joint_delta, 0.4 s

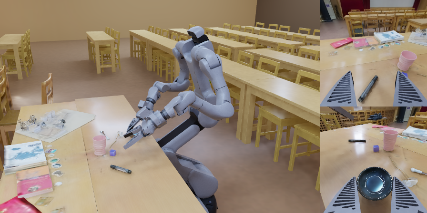R joints -91 -24 -24 -135 3 -49 15, 272 51 49, 58 59 -57, 71 -70 0, 98. L joints 87 25 -30 -132 -15 65 -32, 396 377 164, 81 -17 -57, -21 -98 0, 119. Base. Camera 660 1775 872, -29 -89 -34, -95 31 0

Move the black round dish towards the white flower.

R499501495536500534497513 B500500500
